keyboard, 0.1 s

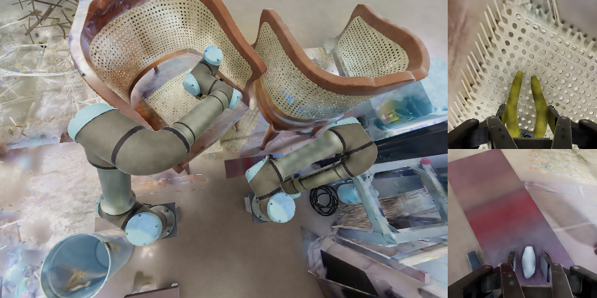R 370 1291 244, -41 90 15, 33 0 94, 39. L -64 870 551, -20 98 7, -35 -1 -93, 59. Camera 1313, 7 96 26, 100 -7 0

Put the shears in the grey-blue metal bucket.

R> x1 L> a3 r24 s10 q1 j1 x40
